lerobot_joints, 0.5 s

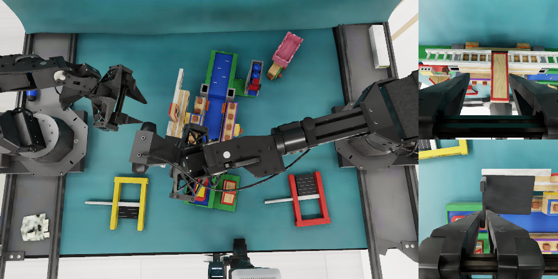R joints 12 24 -21 -9 66 27, -93 73 200, 7 36 -93, 98 -20 0, 4. L joints 22 -27 50 -26 44 -132, 49 183 159, -12 -51 -86, 98 -19 -2, 47. Camera -164 7 800, 21 0 -98, -2 -100 0
{"right_j1.pos": 12.1, "right_j2.pos": 24.4, "right_j3.pos": -20.8, "right_j4.pos": -9.5, "right_j5.pos": 66.5, "right_j6.pos": 27.1, "right_grip.pos": 7, "left_j1.pos": 22.2, "left_j2.pos": -27.5, "left_j3.pos": 50.2, "left_j4.pos": -25.8, "left_j5.pos": 44.0, "left_j6.pos": -132.2, "left_grip.pos": 74}

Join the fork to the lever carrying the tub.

{"right_j1.pos": 19.3, "right_j2.pos": 35.4, "right_j3.pos": -23.6, "right_j4.pos": -11.8, "right_j5.pos": 58.5, "right_j6.pos": 20.0, "right_grip.pos": 0, "left_j1.pos": 22.2, "left_j2.pos": -27.5, "left_j3.pos": 50.2, "left_j4.pos": -25.8, "left_j5.pos": 44.0, "left_j6.pos": -132.2, "left_grip.pos": 77}
